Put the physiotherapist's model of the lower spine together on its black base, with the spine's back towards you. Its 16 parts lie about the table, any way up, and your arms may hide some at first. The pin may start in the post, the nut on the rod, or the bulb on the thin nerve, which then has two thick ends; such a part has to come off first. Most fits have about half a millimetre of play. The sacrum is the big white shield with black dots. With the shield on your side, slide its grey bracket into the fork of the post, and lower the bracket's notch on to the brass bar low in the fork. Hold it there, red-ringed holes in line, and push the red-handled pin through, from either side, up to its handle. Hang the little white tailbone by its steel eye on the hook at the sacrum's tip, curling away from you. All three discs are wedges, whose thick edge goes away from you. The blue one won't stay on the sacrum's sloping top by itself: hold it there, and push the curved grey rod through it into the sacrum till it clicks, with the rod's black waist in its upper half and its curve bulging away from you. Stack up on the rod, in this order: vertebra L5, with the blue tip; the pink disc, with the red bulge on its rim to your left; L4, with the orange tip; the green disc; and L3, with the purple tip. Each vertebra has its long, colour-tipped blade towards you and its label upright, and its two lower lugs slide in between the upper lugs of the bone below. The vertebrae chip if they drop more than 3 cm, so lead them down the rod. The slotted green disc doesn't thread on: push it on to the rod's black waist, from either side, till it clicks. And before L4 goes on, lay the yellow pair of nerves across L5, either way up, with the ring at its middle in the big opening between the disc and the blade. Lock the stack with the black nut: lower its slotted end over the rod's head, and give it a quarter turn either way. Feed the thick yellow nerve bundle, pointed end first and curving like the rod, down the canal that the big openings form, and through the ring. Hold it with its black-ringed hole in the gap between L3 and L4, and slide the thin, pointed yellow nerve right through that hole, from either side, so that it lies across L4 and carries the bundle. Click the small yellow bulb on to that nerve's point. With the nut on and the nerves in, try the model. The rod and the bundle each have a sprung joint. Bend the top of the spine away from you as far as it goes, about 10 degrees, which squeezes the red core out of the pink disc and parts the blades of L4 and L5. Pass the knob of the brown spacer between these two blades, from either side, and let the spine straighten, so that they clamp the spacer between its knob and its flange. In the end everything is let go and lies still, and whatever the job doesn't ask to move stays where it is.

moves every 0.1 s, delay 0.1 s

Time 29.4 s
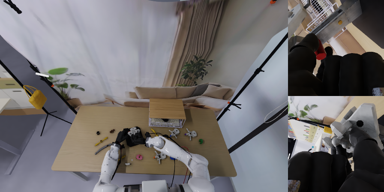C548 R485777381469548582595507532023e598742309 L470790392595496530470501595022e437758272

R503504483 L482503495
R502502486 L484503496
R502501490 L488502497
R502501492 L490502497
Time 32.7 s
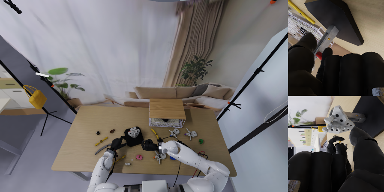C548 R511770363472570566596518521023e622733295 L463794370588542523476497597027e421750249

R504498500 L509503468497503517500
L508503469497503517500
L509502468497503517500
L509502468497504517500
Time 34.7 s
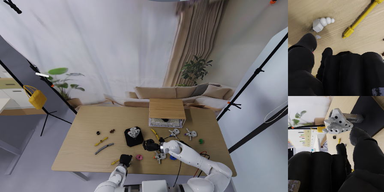C548 R512769363473570566596518521023e623732294 L473800331526597503490500600027e409735236

L503499497
L502498499
L501499500
L501499499
hold
L496509500
L490519500
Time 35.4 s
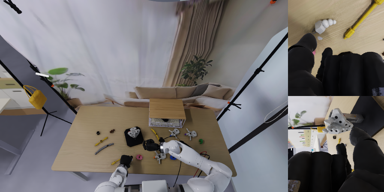C548 R512769363473570566596518521023e623732294 L473801330526596503491499600027e409736236

L486527499499499501500
L487528499
L495523499
L501519500
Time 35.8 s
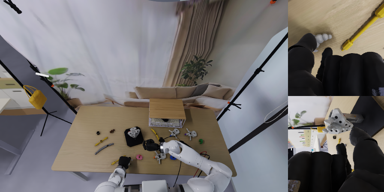C548 R512769363473570566596518521023e623732294 L468811330525597502490500600027e410736235

L504513500
L503509500
L505504501500499499492
L506501501500499499492
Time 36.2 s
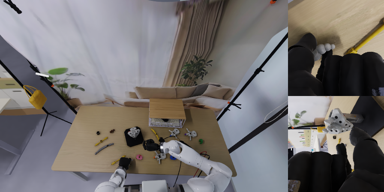C548 R512769363473570566596518521023e623732294 L470815330525597503490500599026e412739235

L506502500500500500488
L506502501500500500491
L504501500499500500491
L502501499499500500495
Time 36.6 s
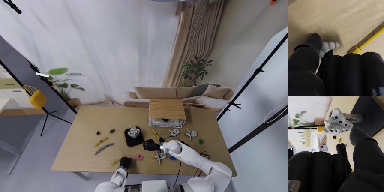C548 R512769363473570566596518521023e623732294 L471815331525597503490500599013e413740236

hold
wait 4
L501489499
L500477499
L500469502
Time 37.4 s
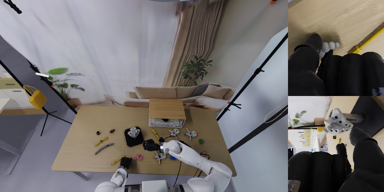C548 R512769363473570566596518521023e623732294 L472812330525597501490502599013e412739236

L500470502
L500482502
L500492502
L500498501
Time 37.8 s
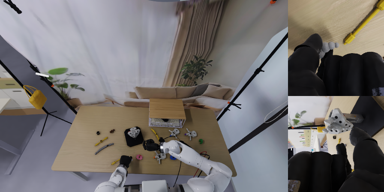C548 R512769363473570566596518521023e623732294 L472805330525597502490501599013e410737236

L500498501
L500498501
L500498501
L500498501
L500498501
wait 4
L502499505500497496491
L504498510500494492491
L505497515500492488491
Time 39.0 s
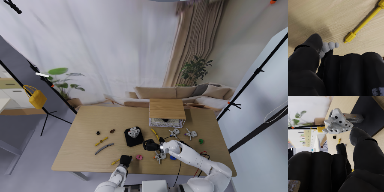C548 R512769363473570566596518521023e623732294 L473804332531595503486501599013e411738235

L506496519500490486491
L505496521500489485491
L506497521500489485491
L506497520500490485491
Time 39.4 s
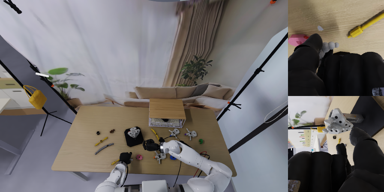C548 R512769363473570566596518521024e623732294 L476802340550586509472506596013e417743234

L507496520500490485491
L506497521500489485491
L506497521500489485491
L506497520500490485491
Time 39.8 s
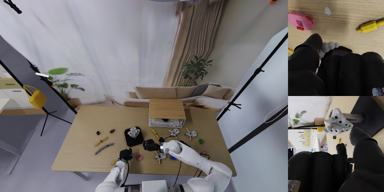C548 R512769363473570566596518521024e623732294 L479800347566573518461513591013e426749234

L507496520500490485491
L507496520500489485491
L507496520500489485491
L507497520500490484491
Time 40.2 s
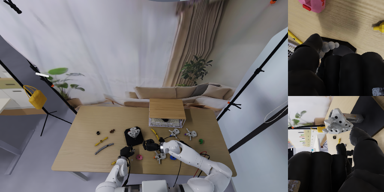C548 R512769363473570566596518521024e623732294 L481799355577556530451522584013e435754235

L507497520500490484491
L507497520500489485491
L508496520500490485491
L508497519499490485491
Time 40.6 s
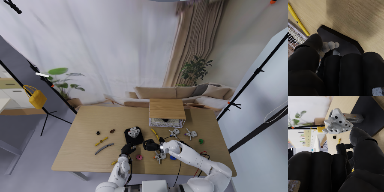C548 R512769363473570566596518521024e623732294 L484797363583538542446533577013e445758236

L507497520500490485491
L505498512500494491491
L502501511500496495491
L501503512500497495491
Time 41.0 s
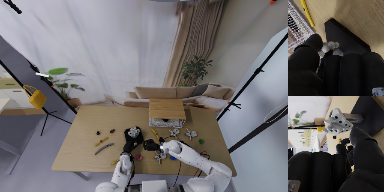C548 R512769363473570566596518521024e623732294 L486796368582526550443541572013e453760239

L502503513500497495491
L501502509500498497491
L501502506
L499503506
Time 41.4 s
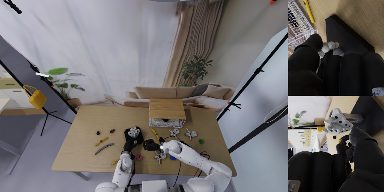C548 R512769363473570566596518521024e623732294 L486797372582522552444543570013e455761242

L499504507
L499504508
L499504507
L500502505
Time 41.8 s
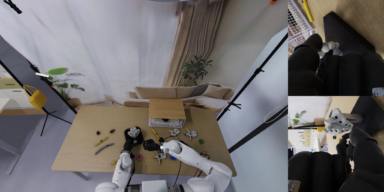C548 R512769363473570566596518521024e623732294 L485799374582522552443543570013e455761244

L501501502
hold
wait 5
L500501503
L500503506499500499491
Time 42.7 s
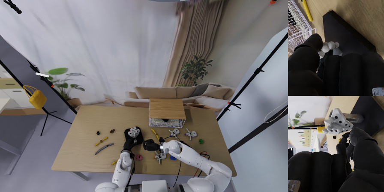C548 R512769363473570566596518521024e623732294 L485799375582522552444544570013e455762245

L499504507
L499504507
L499503504
L499503504
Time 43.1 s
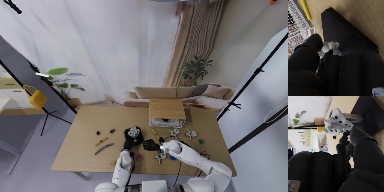C548 R512769363473570566596518521024e623732294 L485801377582522552444544570013e456762248

L499504504
L498505505
L498504506
L498503504
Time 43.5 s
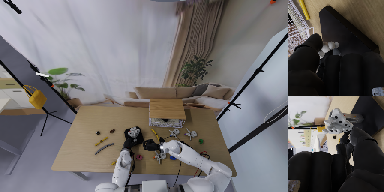C548 R512769363473570566596518521024e623732294 L484803379583522552444545570013e456762249

hold
hold
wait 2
L500499500500500500514
hold
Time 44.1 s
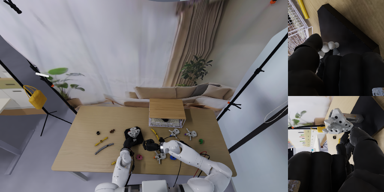C548 R512769363473570566596518521024e623732294 L484803379582522552444545570013e456763250

L500500500500500500496
L500500500500500500490
hold
hold
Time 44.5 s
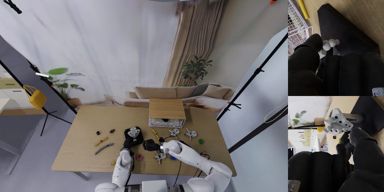C548 R512769363473570566596518521024e623732294 L484803379582522552444545570013e456763250

hold
hold
L499502498500500500513
L499504495500500500513
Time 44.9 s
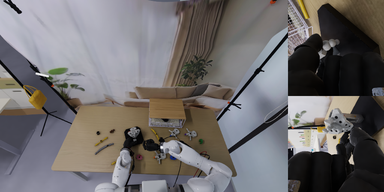C548 R512769363473570566596518521024e623732294 L484803380583521552444544570016e455763250

L493497495500500500505
L488490497
L483481500
L482479499
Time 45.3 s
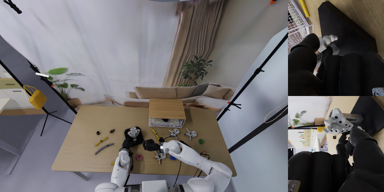C548 R512769363473570566596518521024e623732294 L480799378583521552444545570020e453762248

L482479499
L483481499
L490489499
L496497499
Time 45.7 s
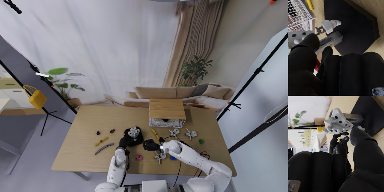C548 R512769363473570566596518521024e623732294 L474792378582521553444544570020e450762247

L500501498
hold
hold
hold
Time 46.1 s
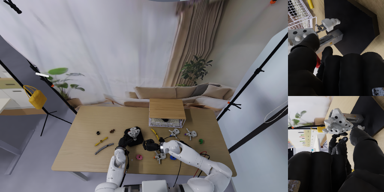C548 R512769363473570566596518521024e623732294 L474792378582521553444544570020e449761247

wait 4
L497502499500500503500e497500500
L489508498500501510500e490498499
L479514495501502519500e480495498
L468517493503502528500e470492497
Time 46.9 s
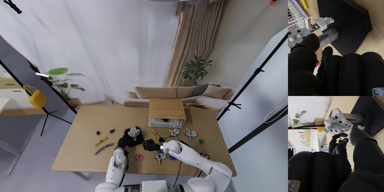C548 R512769363473570566596518521024e623732294 L469795377579533551439536571020e444760246

L461517491504504535500e463488496
L458512490506507539500e459484497
L457505490508510541500e456480497
L461500490510512543500e455476499
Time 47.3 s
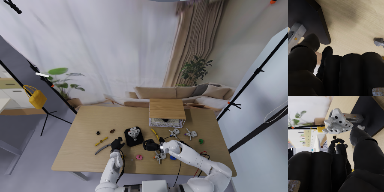C548 R512769363473570566596518521024e623732294 L451799373554568550437494577020e429754245

L468494490511515542500e456472501
L478491488511517539500e459470502
L485490487510518536500e464470502
L494492486509519531500e470472503
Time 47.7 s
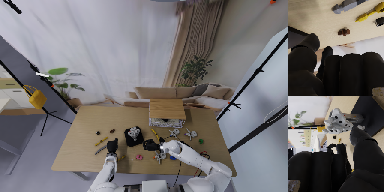C548 R512769363473570566596518521024e623732294 L440795369519583553473453584020e413743244

L499493487508517525500e476475504
L500497489505513518500e483481504
L501500492503508510500e490488502
L501500496501503504500e496495501
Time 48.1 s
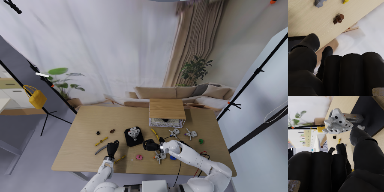C548 R512769363473570566596518521024e623732294 L440792365507582557503442582020e405735245

L500502498
L500501500
hold
hold
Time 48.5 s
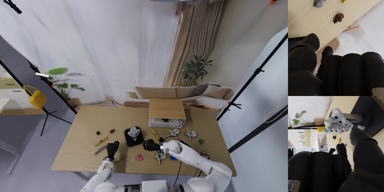C548 R512769363473570566596518521024e623732294 L440793364506582557504443582021e404734246

L512496498502504500500e499499502
L542484492506513499500e496496506
L577468480510524497500e492492510
L600455462513533495500e489488514
L605450442514536493500e488485515
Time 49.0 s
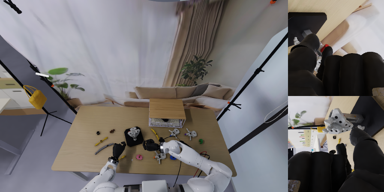C548 R512769363473570566596518521024e623732294 L467781357527573562525432569021e402731249

L595449428513535491500e488484515
L576452424510531490500e490484513
L553460434507525491500e492486509
L529475457504515494500e495491506
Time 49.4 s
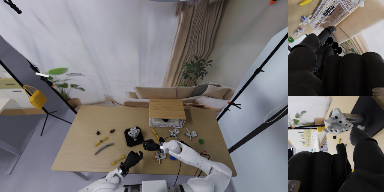C548 R512769363473570566596518521024e623732294 L500762329561558554541419541021e398726253

L511490482502506498500e498496503
L503497496
hold
hold
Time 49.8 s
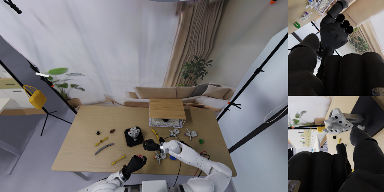C548 R512769363473570566596518521024e623732294 L503760325565556551542417538021e397724254

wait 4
L502504502498499500500e502503501
L507516507494498502500e506511503
L515530512489497504500e512521506
L523540514485497506500e517528510
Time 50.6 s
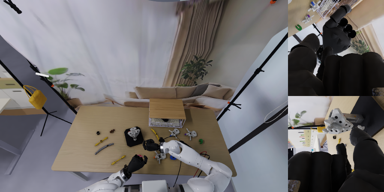C548 R512769363473570566596518521024e623732294 L506766328562563548543422546021e399729256

L532545512483498507500e522532514
L537546509484500508500e526533518
L539544504485502510500e527530521
L536537500488503510500e525524521
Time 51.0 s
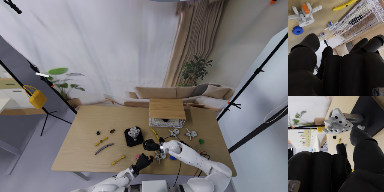C548 R512769363473570566596518521024e623732294 L520785331553580530551442564021e407740262

L529526498492503508500e521518518
L518516498495502505500e513510512
L508507500e506504505
L502502501
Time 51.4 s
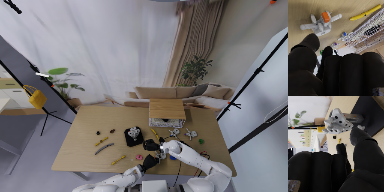C548 R512769363473570566596518521024e623732294 L528792331547585522557452567021e414745267

hold
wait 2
L509503501498500500500e507505505
L533508499494502501500e523514520
L561510494490506502500e542519538
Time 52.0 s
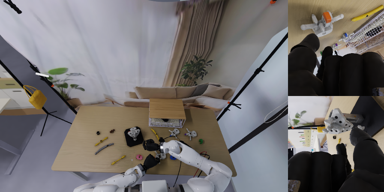C548 R512769363473570566596518521024e623732294 L533795331547587517557456569021e419748273

L576508488490509505500e554517549
L570505484494511507500e553509548
L547502486498509505500e537502534
L518502495500504503500e515499515
